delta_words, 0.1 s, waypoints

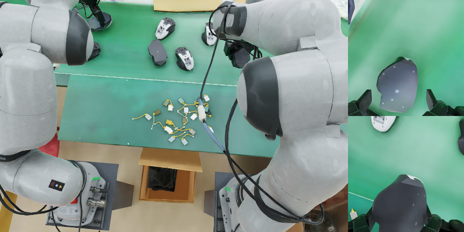R 257 853 531, 1 100 -4, 96 0 28, 73. L -339 915 758, 1 100 -2, 53 -2 -85, 89. Camera 975, 0 95 31, 100 0 0

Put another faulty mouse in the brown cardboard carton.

R left 70 near 70 tipnear 1 ccw 3 tipleft 2 close 28 L down 25 away 5 tipaway 1 cw 1 tipleft 1
